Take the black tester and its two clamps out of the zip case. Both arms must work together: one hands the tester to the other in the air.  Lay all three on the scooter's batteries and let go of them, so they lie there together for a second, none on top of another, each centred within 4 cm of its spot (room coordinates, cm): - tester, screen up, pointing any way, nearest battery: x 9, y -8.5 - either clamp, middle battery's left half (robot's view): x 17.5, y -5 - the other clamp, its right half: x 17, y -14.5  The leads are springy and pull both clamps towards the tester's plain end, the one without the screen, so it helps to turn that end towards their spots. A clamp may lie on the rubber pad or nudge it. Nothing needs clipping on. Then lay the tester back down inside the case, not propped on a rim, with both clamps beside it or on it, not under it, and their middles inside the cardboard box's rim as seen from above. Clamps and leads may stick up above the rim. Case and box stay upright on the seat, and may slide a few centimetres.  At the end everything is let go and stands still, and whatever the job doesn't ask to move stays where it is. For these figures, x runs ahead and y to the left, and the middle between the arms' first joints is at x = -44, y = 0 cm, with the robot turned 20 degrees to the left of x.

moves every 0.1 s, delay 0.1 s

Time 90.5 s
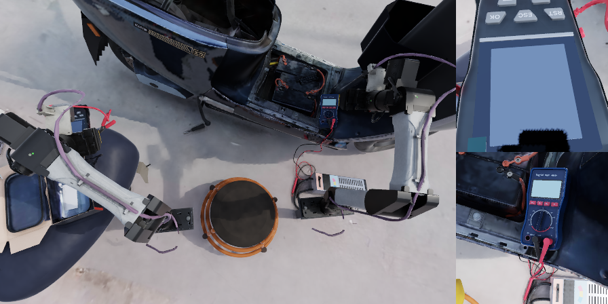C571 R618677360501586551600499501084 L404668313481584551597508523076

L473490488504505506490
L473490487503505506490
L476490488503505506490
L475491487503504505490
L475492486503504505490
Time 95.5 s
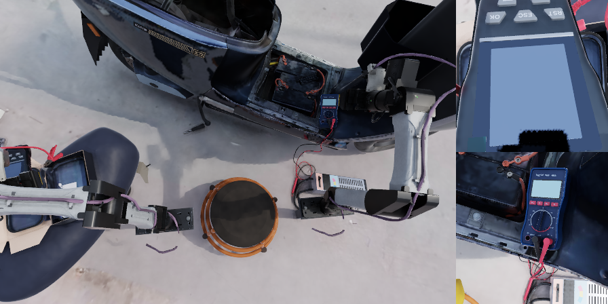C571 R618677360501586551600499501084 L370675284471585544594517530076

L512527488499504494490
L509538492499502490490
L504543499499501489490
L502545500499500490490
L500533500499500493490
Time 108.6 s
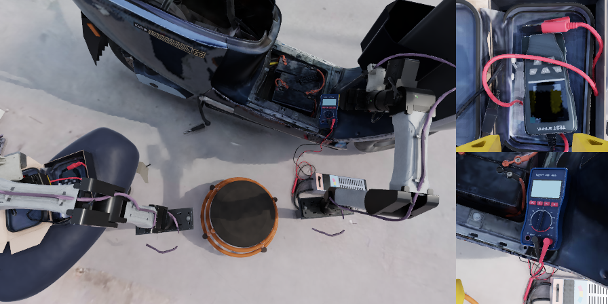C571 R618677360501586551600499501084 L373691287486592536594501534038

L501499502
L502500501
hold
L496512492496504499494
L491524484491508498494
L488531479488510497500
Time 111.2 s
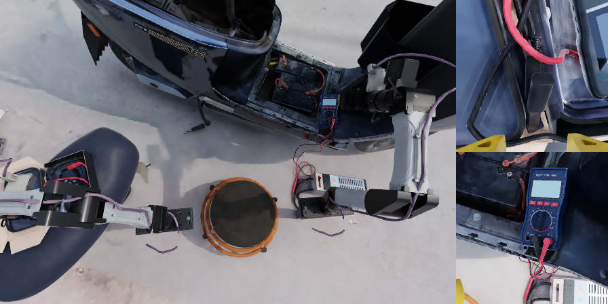C571 R618677360501586551600499501084 L362713272497599511599502510033

L503503495498501498500
L503503497
L504502500
L503501501
L503501501
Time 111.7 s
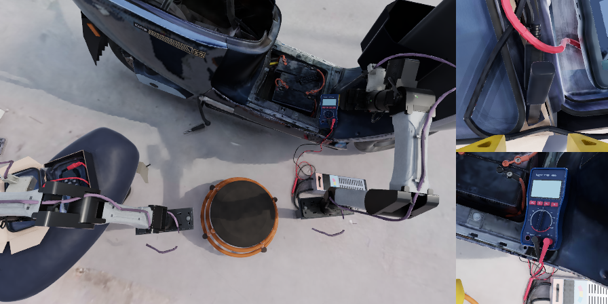C571 R618677360501586551600499501084 L362713271498600509600501509033

L502501501
L502501501
L502501501
hold
hold
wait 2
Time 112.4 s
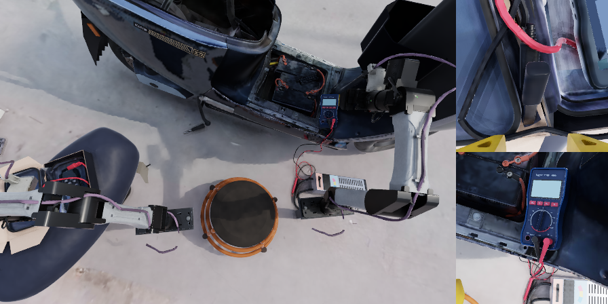C571 R618677360501586551600499501084 L362714271499600509600500509033

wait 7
L498505505499500500500
L497511509
L496514510
L494513509498499501500
L493512505498498502500
L493513501498498502500
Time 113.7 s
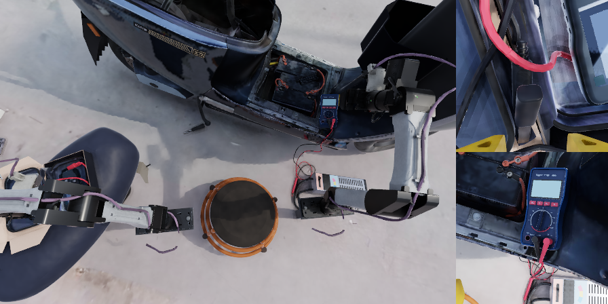C571 R618677360501586551600499501084 L363717274500600509600499508033

L494514499
L494512499
L493512499
L494512499
L494510499
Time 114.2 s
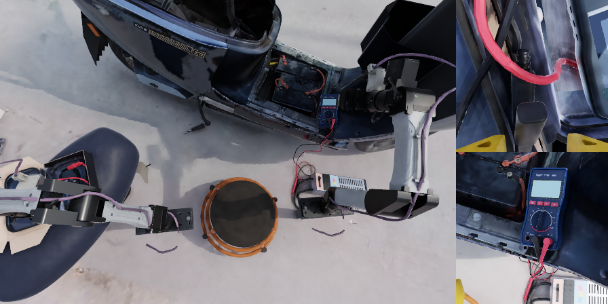C571 R618677360501586551600499501084 L363721274500600509600499509033

L494507499
L494505499
L495504499
L496504499
L497504499
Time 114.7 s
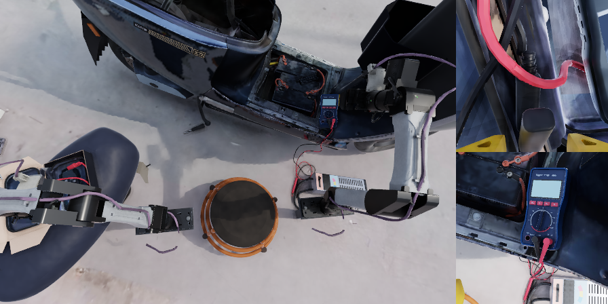C571 R618677360501586551600499501084 L362722274498600508600501509033

L498504500
L499503500
hold
hold
L500500500500500500495
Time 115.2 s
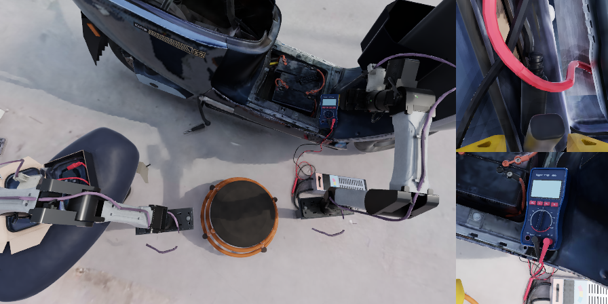C571 R618677360501586551600499501084 L362723274499600507600501510033

L500500500500500500495
L500500500500500500490
L500500500500500500490
L500500500500500500490
L500500500500500500490
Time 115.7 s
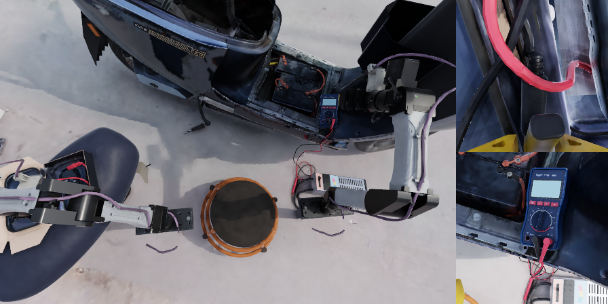C571 R618677360501586551600499501084 L361723274498600507600501510016

L500500500500500500492
L501500500500500499493
L501500500500500499495
L501500500500500499495
L501500500500500499505
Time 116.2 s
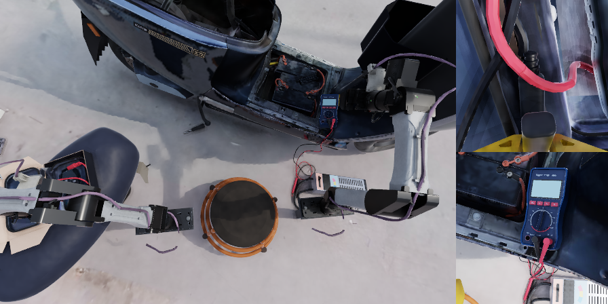C571 R618677360501586551600499501084 L361723274498600507600501510014

hold
hold
hold
L505495491500492500500
L510491482500485500500
L513489479500478500500
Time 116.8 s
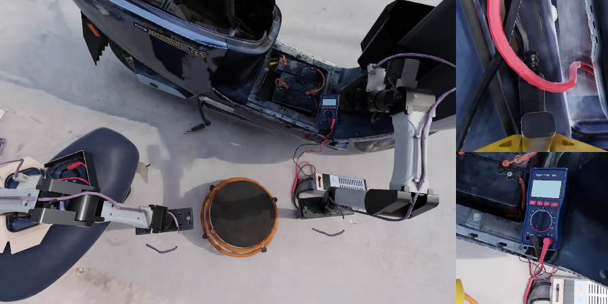C571 R618677360501586551600499501084 L361723273498600507599501513014

L517486478500474500500
L517486485500472501500
L515486494500472502500
L514486499500471503500
L511486501499471504500
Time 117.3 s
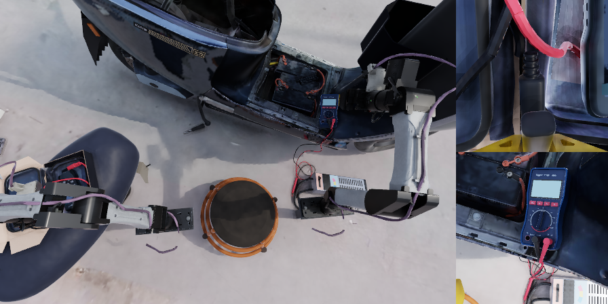C571 R618677360501586551600499501084 L368722269500600507590497544014

L509487502499471504500
L507487502499471505500
L507488502498470505500
L508488502498470505500
L507488503498470505500
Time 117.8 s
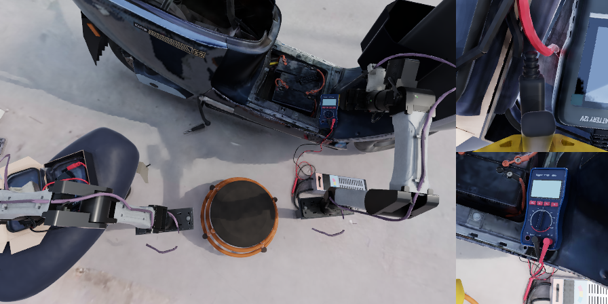C571 R618677360501586551600499501084 L373721271499600506570496571014

L507489503498470505500
L506491504498470505500
L506492505498470505500
L506493506498470505500
L505493506499470505500
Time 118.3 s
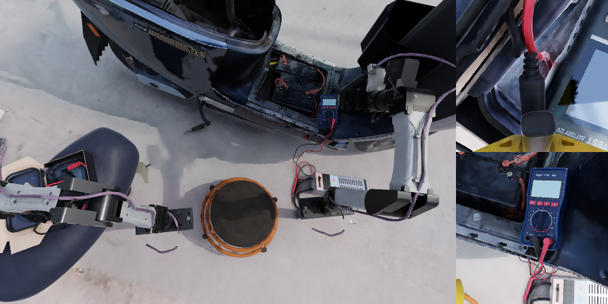C571 R618677360501586551600499501084 L376721275497600503543498590014

L505493506499469505500
L505493505499469505500
L505493506498470506500
L505493505498471506500
L504493502498478505500
